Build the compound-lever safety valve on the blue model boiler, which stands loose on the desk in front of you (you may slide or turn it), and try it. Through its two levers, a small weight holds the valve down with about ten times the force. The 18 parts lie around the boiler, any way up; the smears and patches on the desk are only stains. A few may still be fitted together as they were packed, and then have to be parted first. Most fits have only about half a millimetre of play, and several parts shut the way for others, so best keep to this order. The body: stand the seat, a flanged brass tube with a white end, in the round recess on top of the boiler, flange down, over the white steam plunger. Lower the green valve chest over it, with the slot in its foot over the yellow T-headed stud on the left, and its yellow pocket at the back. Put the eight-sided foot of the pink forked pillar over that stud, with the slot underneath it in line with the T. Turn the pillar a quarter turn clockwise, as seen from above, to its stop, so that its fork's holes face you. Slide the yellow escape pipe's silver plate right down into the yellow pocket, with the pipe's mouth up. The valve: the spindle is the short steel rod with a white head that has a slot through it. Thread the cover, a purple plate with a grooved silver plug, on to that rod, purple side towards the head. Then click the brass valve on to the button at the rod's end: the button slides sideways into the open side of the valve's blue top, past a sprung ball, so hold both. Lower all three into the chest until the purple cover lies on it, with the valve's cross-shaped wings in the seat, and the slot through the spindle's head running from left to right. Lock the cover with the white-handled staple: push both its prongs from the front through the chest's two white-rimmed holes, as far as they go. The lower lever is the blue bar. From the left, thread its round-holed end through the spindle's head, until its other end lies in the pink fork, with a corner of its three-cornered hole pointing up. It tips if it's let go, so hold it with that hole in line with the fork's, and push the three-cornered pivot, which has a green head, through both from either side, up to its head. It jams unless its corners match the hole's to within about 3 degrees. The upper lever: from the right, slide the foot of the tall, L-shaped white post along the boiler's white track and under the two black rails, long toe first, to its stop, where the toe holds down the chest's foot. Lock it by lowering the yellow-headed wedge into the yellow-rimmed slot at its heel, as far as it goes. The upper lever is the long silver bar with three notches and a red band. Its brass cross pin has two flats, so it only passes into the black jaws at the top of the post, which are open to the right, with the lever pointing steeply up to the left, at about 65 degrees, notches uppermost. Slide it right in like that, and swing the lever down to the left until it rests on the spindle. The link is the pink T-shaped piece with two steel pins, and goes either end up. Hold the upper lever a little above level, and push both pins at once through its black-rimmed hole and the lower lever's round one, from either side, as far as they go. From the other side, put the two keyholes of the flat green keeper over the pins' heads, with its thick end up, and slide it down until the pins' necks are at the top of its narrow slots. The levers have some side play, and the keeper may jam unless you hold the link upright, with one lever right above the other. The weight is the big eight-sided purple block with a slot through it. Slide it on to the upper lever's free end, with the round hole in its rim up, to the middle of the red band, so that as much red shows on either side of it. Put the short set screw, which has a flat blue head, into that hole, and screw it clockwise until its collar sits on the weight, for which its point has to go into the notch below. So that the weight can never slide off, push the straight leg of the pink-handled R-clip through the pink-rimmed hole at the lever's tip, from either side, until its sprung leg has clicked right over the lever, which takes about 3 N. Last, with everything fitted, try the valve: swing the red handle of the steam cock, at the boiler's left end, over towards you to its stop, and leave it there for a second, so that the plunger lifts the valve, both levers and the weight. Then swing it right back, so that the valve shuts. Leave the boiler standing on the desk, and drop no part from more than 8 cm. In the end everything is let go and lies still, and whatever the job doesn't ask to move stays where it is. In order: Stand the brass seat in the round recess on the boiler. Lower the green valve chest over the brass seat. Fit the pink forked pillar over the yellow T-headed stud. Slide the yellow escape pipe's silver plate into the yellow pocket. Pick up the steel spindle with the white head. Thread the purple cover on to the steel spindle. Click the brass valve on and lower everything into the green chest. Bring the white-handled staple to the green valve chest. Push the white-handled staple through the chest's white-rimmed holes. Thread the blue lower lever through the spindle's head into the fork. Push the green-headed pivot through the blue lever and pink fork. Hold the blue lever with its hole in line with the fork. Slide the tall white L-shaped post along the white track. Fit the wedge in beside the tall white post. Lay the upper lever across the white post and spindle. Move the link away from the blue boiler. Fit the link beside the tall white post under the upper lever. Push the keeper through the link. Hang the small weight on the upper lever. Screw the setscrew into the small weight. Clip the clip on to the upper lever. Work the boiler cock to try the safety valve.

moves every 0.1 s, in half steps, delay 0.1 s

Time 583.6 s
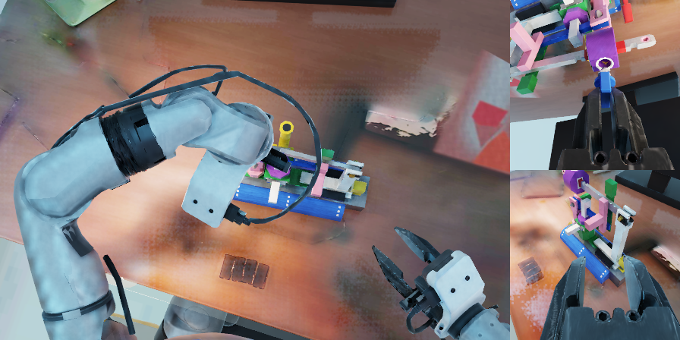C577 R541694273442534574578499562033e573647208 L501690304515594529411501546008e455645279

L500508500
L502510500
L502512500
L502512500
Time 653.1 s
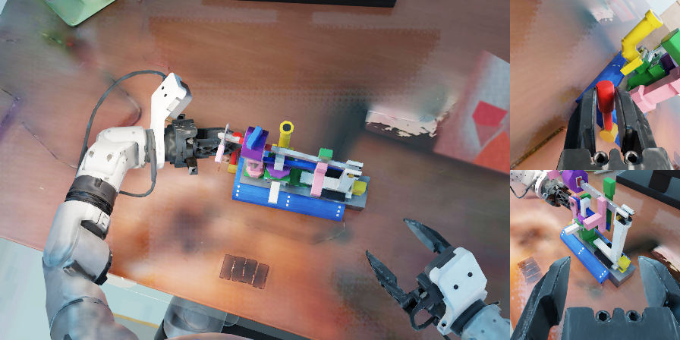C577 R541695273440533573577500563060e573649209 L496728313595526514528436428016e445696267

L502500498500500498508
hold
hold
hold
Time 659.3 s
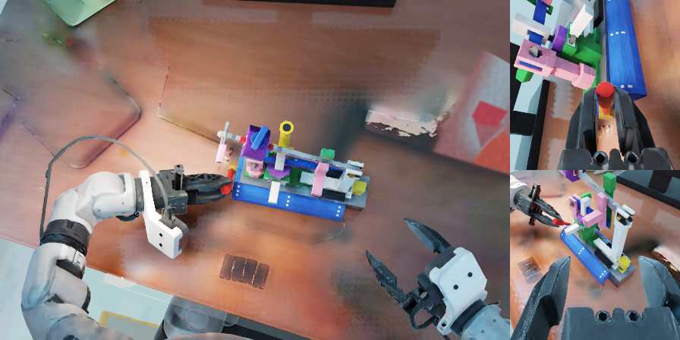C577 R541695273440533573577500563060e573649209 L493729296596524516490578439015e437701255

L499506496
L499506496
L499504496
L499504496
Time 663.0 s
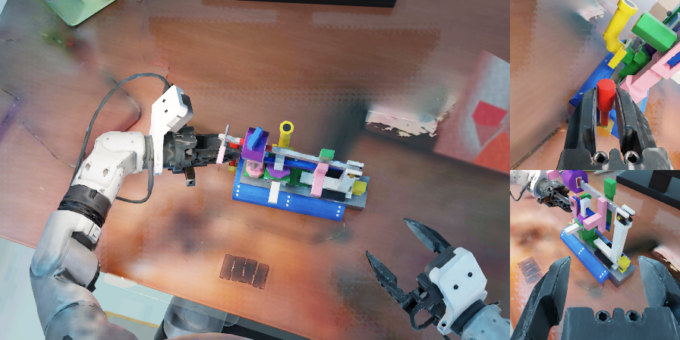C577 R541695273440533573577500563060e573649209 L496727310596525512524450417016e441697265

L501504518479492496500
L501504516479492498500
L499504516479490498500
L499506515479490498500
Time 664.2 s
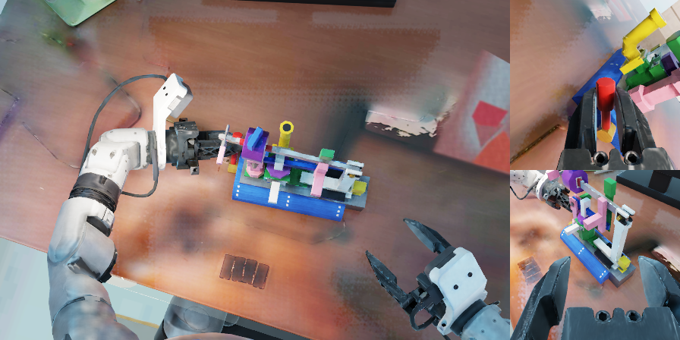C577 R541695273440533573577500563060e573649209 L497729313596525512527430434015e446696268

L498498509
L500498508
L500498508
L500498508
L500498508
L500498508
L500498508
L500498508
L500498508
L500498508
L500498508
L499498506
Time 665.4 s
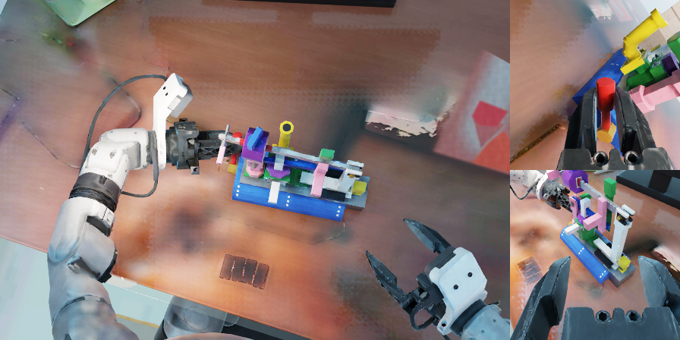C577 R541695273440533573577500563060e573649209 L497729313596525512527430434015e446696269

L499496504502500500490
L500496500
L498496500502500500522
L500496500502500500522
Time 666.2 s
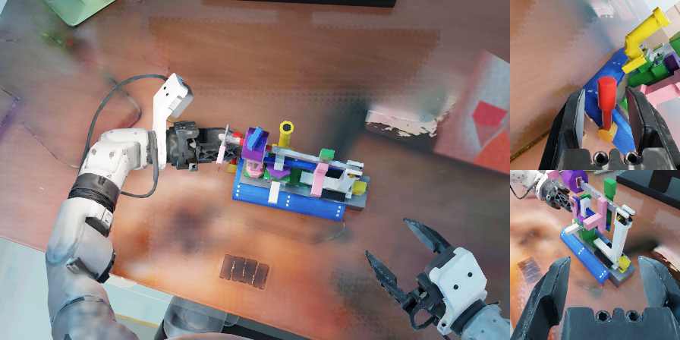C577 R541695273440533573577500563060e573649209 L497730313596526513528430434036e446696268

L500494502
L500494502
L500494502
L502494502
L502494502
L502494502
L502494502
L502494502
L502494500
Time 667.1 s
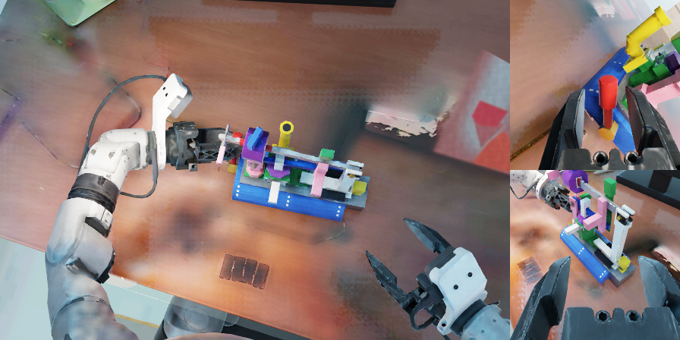C577 R541695273440533573577500563060e573649209 L496730313595527513528430434036e446696268

L502494500
L502494502
hold
hold
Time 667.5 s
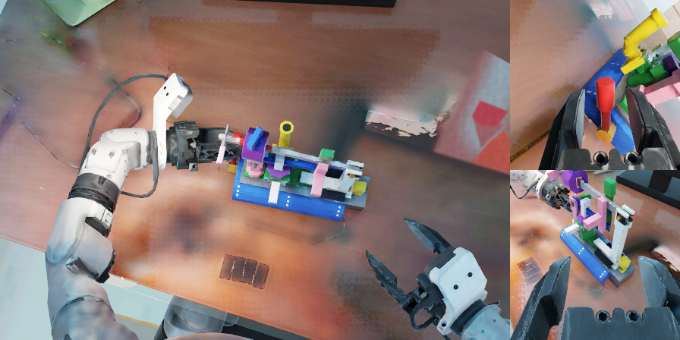C577 R541695273440533573577500563060e573649209 L497730313596526513528430434036e446696268

hold
hold
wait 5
L479494496
L456490492
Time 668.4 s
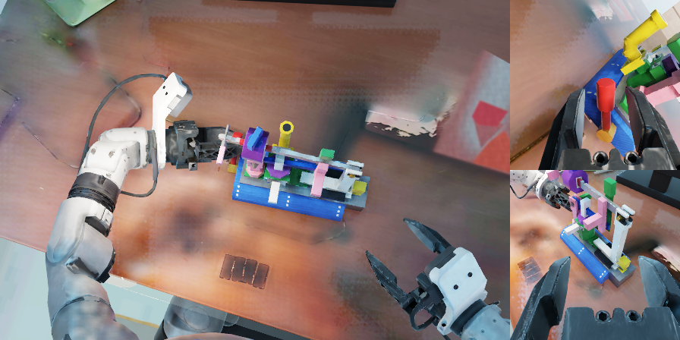C577 R541695273440533573577500563060e573649209 L497729313596526513528430434036e446696268

L447468468516500501500
L451450446531500502500
L464424421554500504500
L489398412569502501500
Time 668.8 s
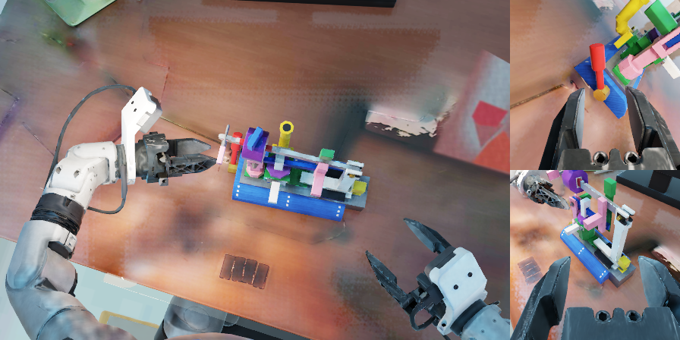C577 R541695273440533573577500563060e573649209 L485726306594528517531438428036e433694258

L492388408579502499500
L489380412584500500500
L489392425575500500500
L489404435567500501500
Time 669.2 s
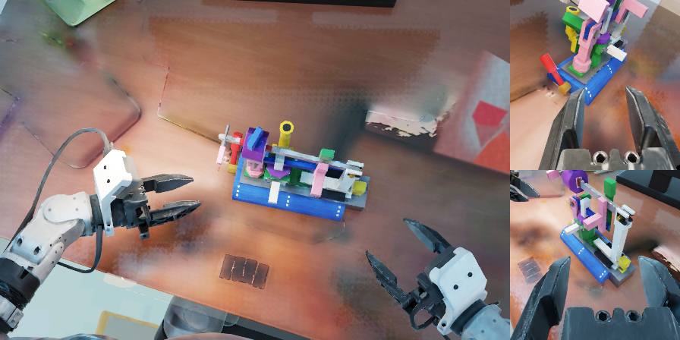C577 R541695273440533573577500563060e573649209 L481714291594523526533467411036e420687240

L495438466543500500500
L500468488523502502500
L500488502508500500500
hold
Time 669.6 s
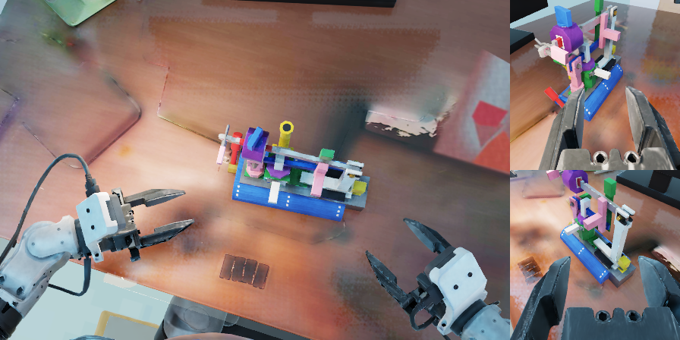C577 R541695273440533573577500563060e573649209 L480701283594514532533495406036e417681231

L497504496
L497506496
L497506496
L497506496
L497506496
L497506496
L497506496
L497506496
L498504498
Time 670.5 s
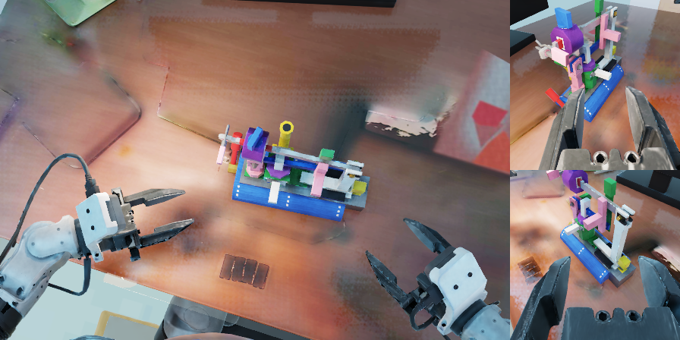C577 R541695273440533573577500563060e573649209 L480701283594515532533495406036e417681231

hold
hold
L481504526500510502531
L461506552502522502531
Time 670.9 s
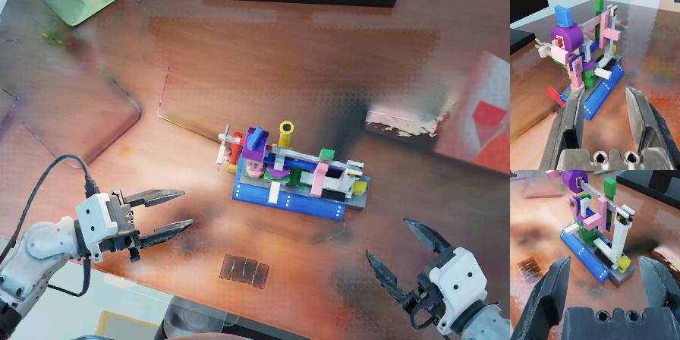C577 R541695273440533573577500563060e573649209 L480701283594515532533495406036e417681231

L474522585502538502518
L496544596499548504500
L542564581495548507500
L572582555491544514500
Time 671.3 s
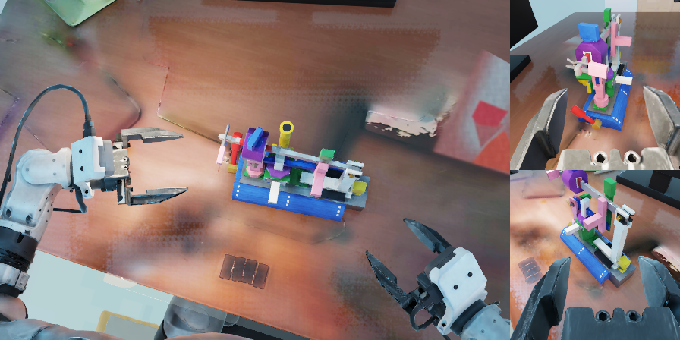C577 R541695273440533573577500563060e573649209 L480700299599510509508505400066e425689251

L579574529492534514500
L573556520496526513500
L538538507498512511500
L515520501499506506500
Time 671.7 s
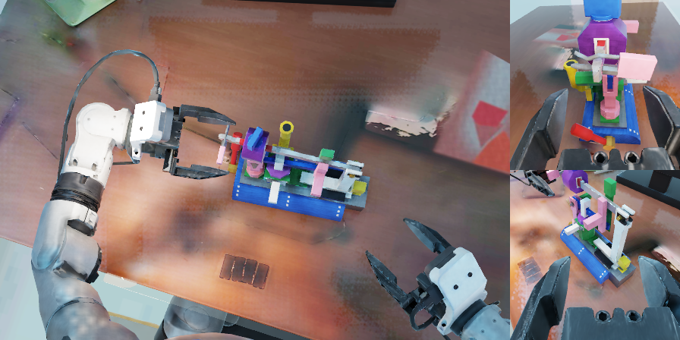C577 R541695273440533573577500563060e573649209 L494711305598513488488501401066e442694267

L498506500
hold
L502496502
L504494501
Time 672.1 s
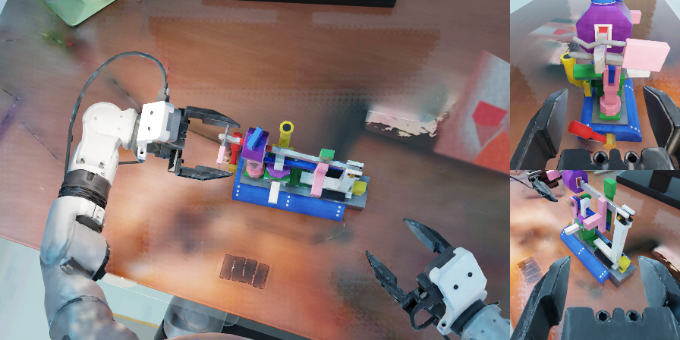C577 R541695273440533573577500563060e573649209 L495713305598515487487500401066e444695268

L504494501
L504494501
L504494501
L504494501
L504494501
L502496502
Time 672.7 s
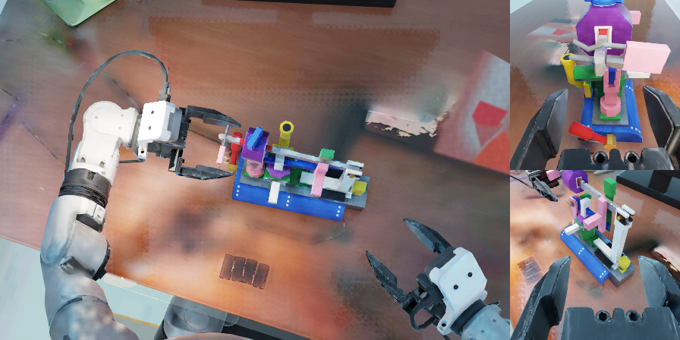C577 R541695273440533573577500563060e573649209 L495713305598515486486501401066e444694269

hold
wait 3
L504500499
L508502498
L510502498
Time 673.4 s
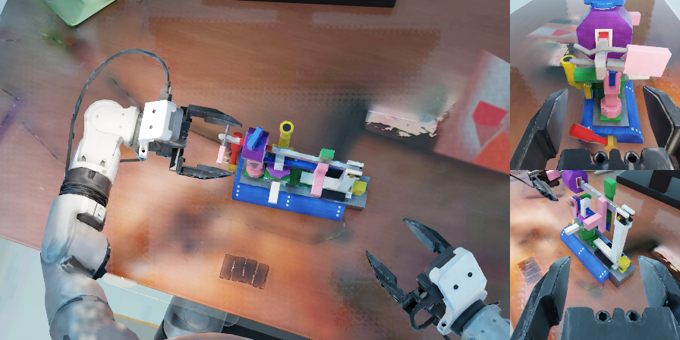C577 R541695273440533573577500563060e573649209 L496712305598516486486501401066e445694269

L512502498
L512504498
L509504496
L509504496
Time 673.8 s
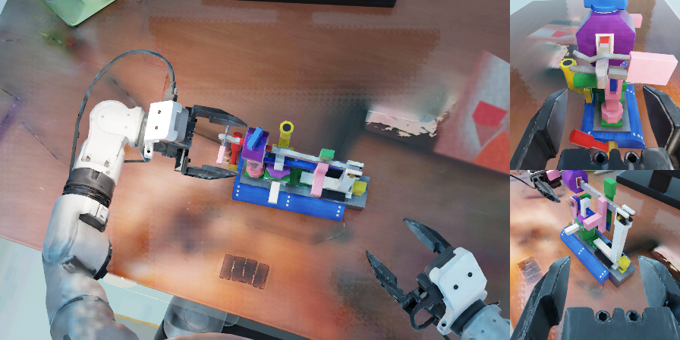C577 R541695273440533573577500563060e573649209 L497712305598515486486501401066e445694269

L511504496
L511506496
L511506496e496494503
L511506496e494494503
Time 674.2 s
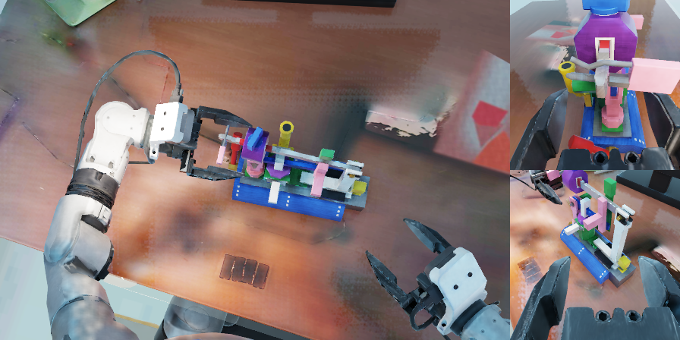C577 R541695273440533573577500563060e573649209 L499713305598516486486501401066e445695269

L510500498
L512500498
L510498500
L512498500
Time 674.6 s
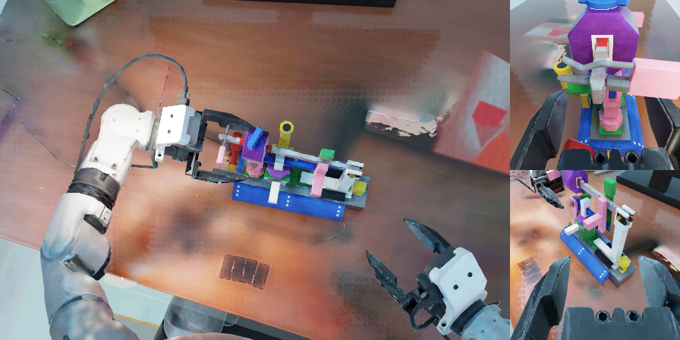C577 R541695273440533573577500563060e573649209 L501714304598516486485500401066e445694269

L512498500
L512498498
L512500498
L508500498
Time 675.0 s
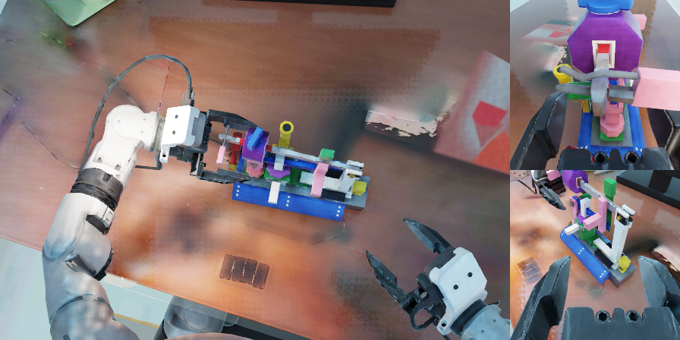C577 R541695273440533573577500563060e573649209 L502714304598516486486501401066e446694269

hold
hold
hold
L502500498
L501500496
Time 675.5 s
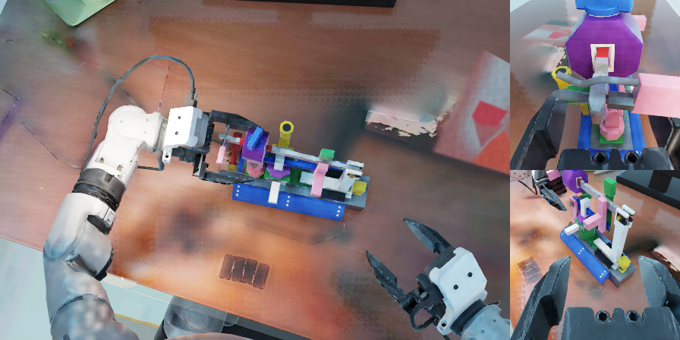C577 R541695273440533573577500563060e573649209 L503714304598516486486501401066e446695269

L501500494
L497502494
L497502494
L497502493
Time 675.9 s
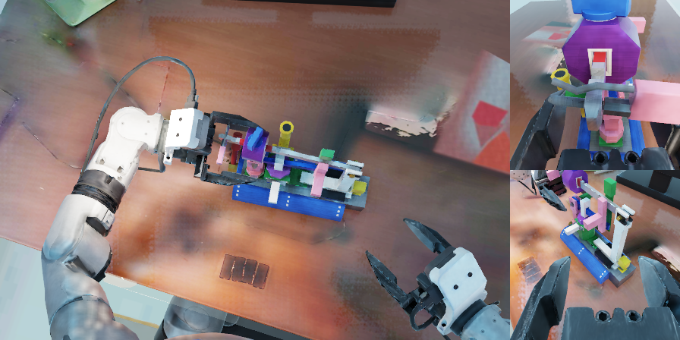C577 R541695273440533573577500563060e573649209 L504713303598515486486502401066e445695269

L497502494
L497502494
L497504496
L497504496
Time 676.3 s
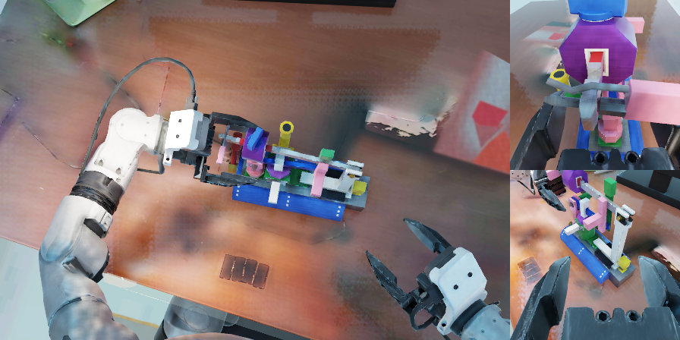C577 R541695273440533573577500563060e573649209 L503713303598516487486502401066e444695268

L497504496
L497504496
L497504496
L497504496
L497504496
L497504496
L497502496
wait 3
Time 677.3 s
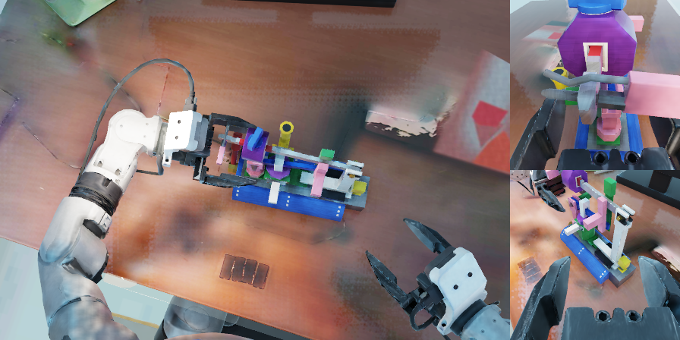C577 R541695273440533573577500563060e573649209 L503714303598516487486502401067e444695268

hold
L501500504
L502502508
L492500512
L484498513
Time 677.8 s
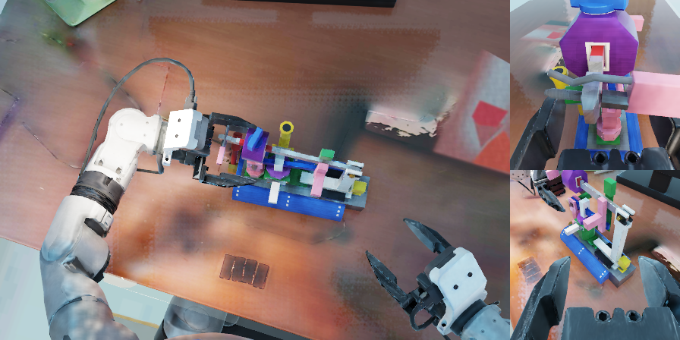C577 R541695273440533573577500563060e573649209 L503714303598516486485500401067e445695269

L484494511
L484490513
L484488511
L482488512
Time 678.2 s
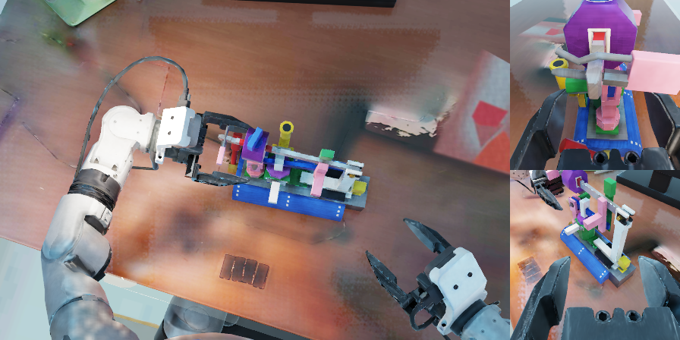C577 R541695273440533573577500563060e573649209 L500715303597516485485499401067e445694269

L484488511
L486490511
L486490513
L488490512
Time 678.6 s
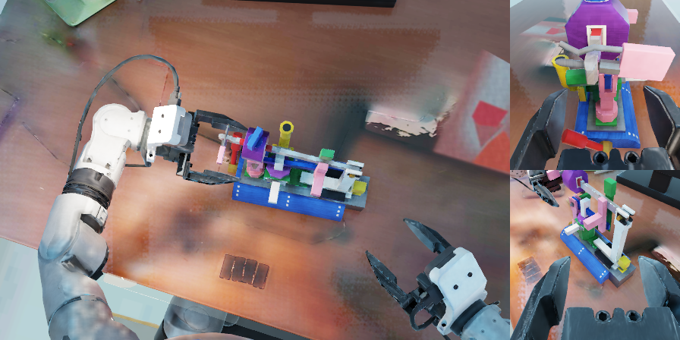C577 R541695273440533573577500563060e573649209 L498714303597516484484499401067e444694269

L490490512
L490488512
L490488512e493484507
L488488512e494484509
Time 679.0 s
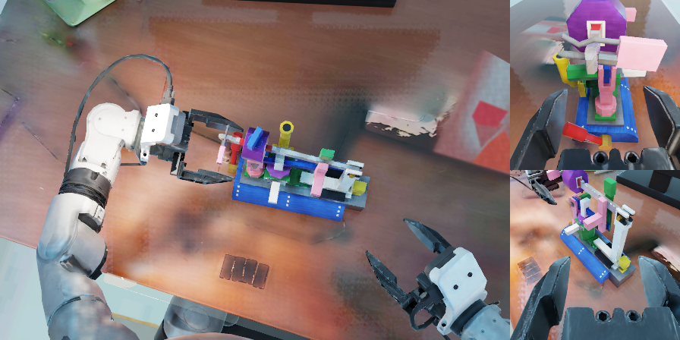C577 R541695273440533573577500563060e573649209 L496714304597516484484499401067e444694269

L490492510
L492494510
L490492510
L490492512
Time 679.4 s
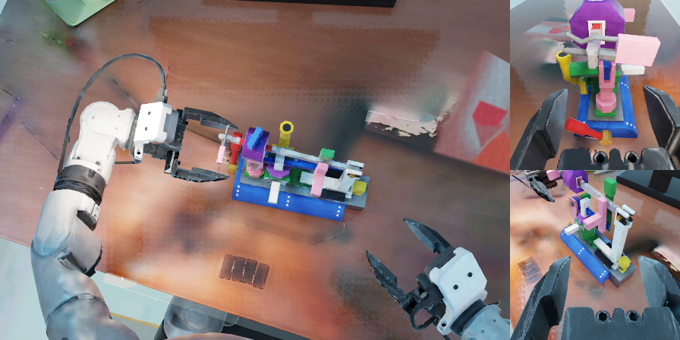C577 R541695273440533573577500563060e573649209 L494713304598516484484499401067e443692270

L490492512
L490492512
L496490511
L498490511
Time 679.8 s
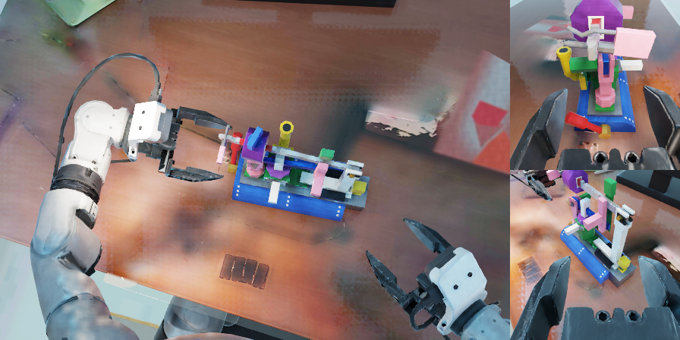C577 R541695273440533573577500563060e573649209 L492713304597516484484499401067e443691270

L500490510
L500490510
L500490510
L502490510
L500492510
L502494508
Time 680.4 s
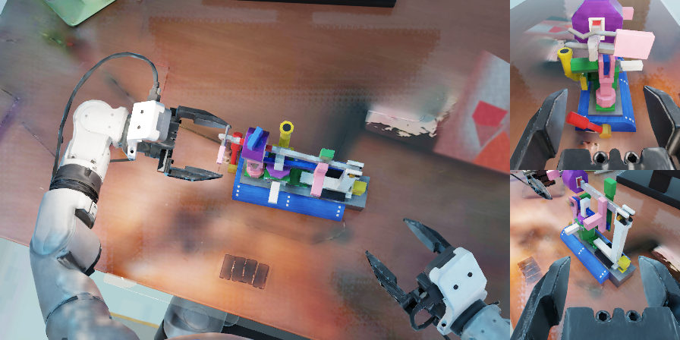C577 R541695273440533573577500563060e573649209 L491713304597516484484500401067e443691270

L502494508
L502494508
L502494508
L502494508
L502494508
L501494506
L501494506
L501494506
L501496506
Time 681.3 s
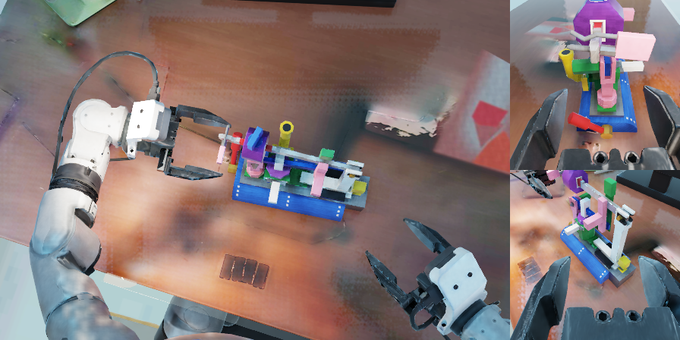C577 R541695273440533573577500563060e573649209 L491712305598516485484500401067e443691270

L501496506
L501496506
L501496506
L501496506
L501496506
L501496506
L501496506
L501496506
L491496504
L480496502
L473498499
L473500499
L475500499
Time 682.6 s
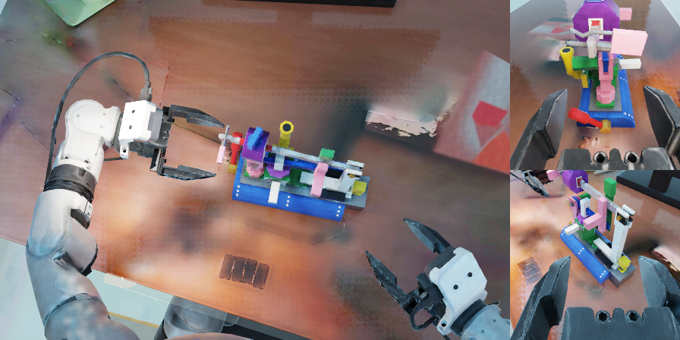C577 R541695273440533573577500563060e573649209 L489712305598516485485501401067e442691270

L477500498
L483504497
L485504497
L485502499
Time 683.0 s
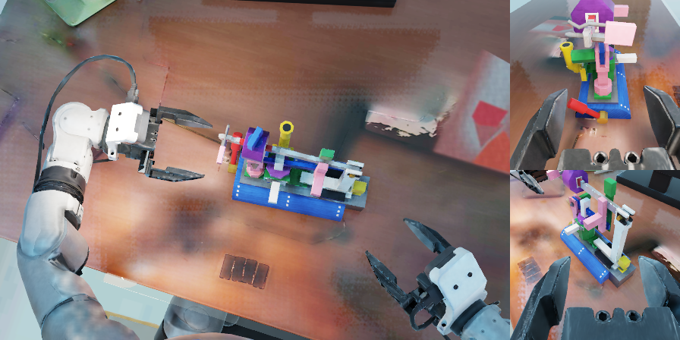C577 R541695273440533573577500563060e573649209 L485712304598516486486501401067e440690269

L484500501
L486502501
L488502500
L488502500
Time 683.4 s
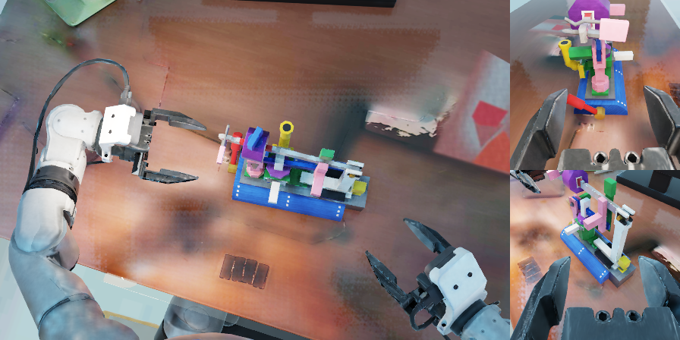C577 R541695273440533573577500563060e573649209 L483712303598516487486501401067e438688270

L488500500500498502500
L492500502
L496500501
hold
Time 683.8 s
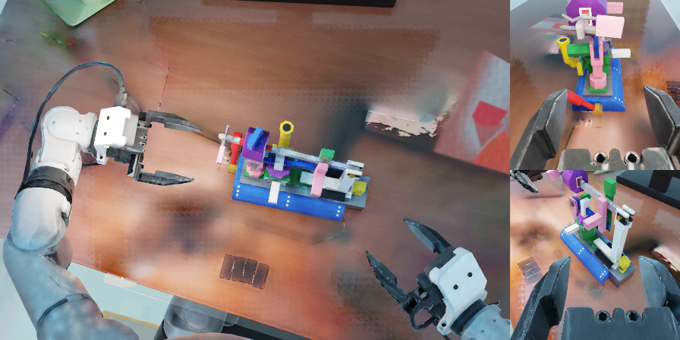C577 R541695273440533573577500563060e573649209 L481712303598516487487500401067e437687270

L497500505
L497500505
L497502505
L497500505
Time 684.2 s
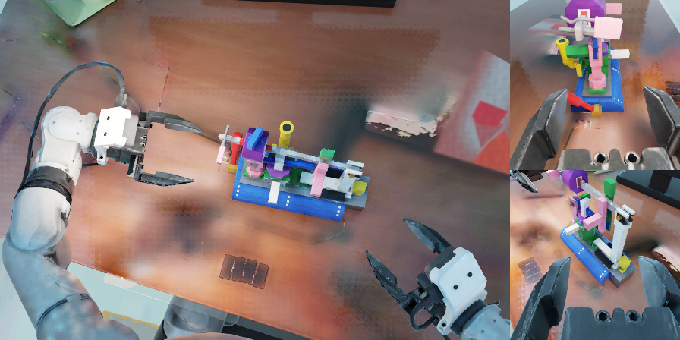C577 R541695273440533573577500563060e573649209 L481712303598516486486501401067e437687270

L497500505
L499500504
L499500504
L497502505
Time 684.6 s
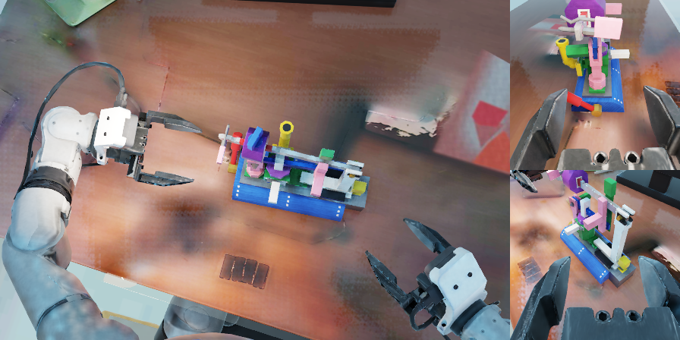C577 R541695273440533573577500563060e573649209 L481712303598516486486501401067e437687270

L497502505
L497502505
L499500504
L499500504
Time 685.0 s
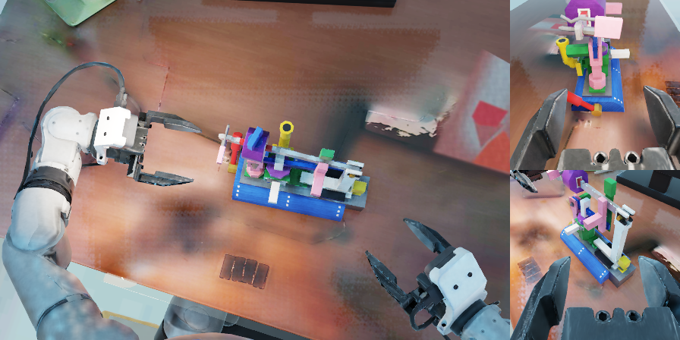C577 R541695273440533573577500563060e573649209 L481712303598516486486501401067e437687270

L499500504
L497500505
L497500505
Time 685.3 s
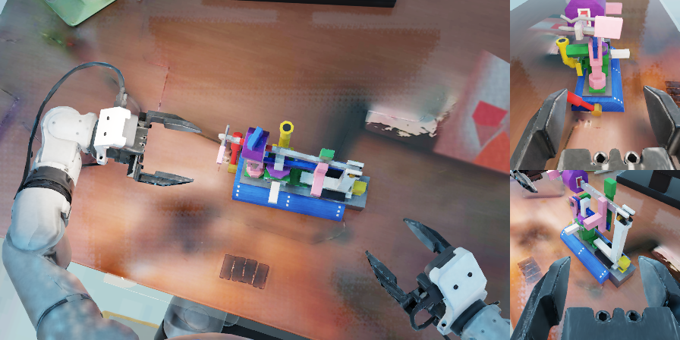C577 R541695273440533573577500563060e573649209 L481712303598516486486501401067e437687270

L497500505
L499500504
L499500504
L497500505
L497500505
L497500505
L497500505
L499500504
L499500504
L497500505
L497500505
L497500505
L497500505
L499500504
L497500505
L497500505
L497502505
done
